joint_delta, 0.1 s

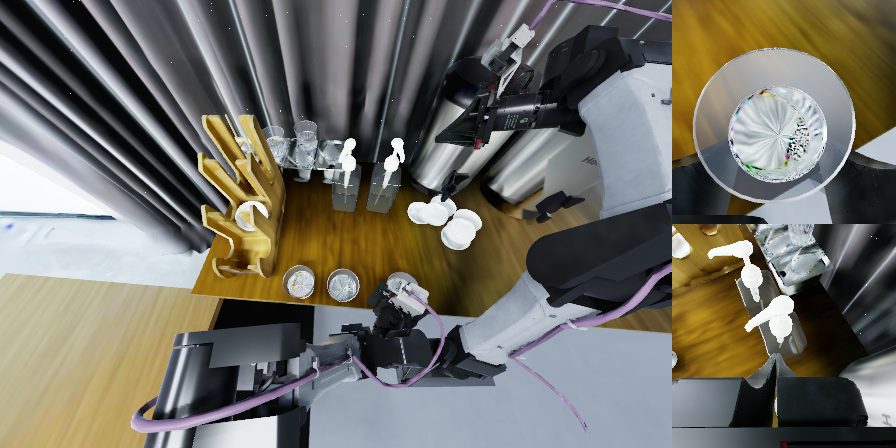R joints -16 112 123 -71 -64 -57, 440 -255 318, 45 81 -38, 87 -50 -1, 0. L joints -86 122 57 32 -48 -24, 152 -182 25, 79 -51 -36, -55 -84 -1, 71. Camera 54 -10 586, 51 -1 -86, -1 -100 0

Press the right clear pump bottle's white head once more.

L497501494503497497482
